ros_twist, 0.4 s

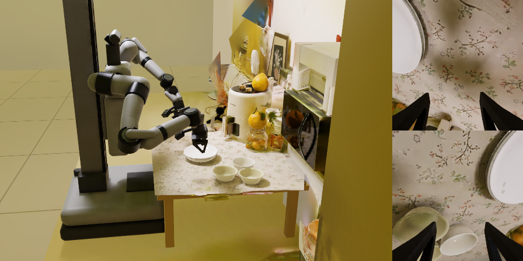R 365 -140 129, 23 23 -95, 16 95 27, 53. L 319 186 125, 25 -23 -94, -48 81 -32, 53. Camera 104 -1805 825, 13 93 -34, 99 -14 0

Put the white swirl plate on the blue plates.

right_twist: {linear: {x: 0.000, y: -0.001, z: 0.002}, angular: {x: 0.00, y: 0.00, z: 0.00}}
right_gripper: {position: 0.054}
left_twist: {linear: {x: 0.000, y: 0.000, z: 0.000}, angular: {x: 0.00, y: 0.00, z: 0.00}}
left_gripper: {position: 0.054}
